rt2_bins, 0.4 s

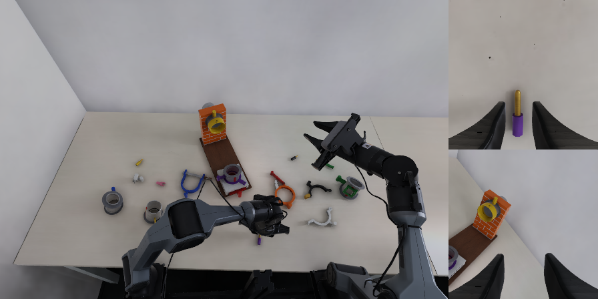R 311 -184 404, 75 57 -34, 66 -61 44, 35. L 153 -80 37, 3 0 -100, -17 -98 0, 22. Camera -117 41 929, 57 2 -82, 3 -100 0

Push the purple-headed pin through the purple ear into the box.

0 128 128 128 128 128 128 167 129 128 119 128 128 128 199
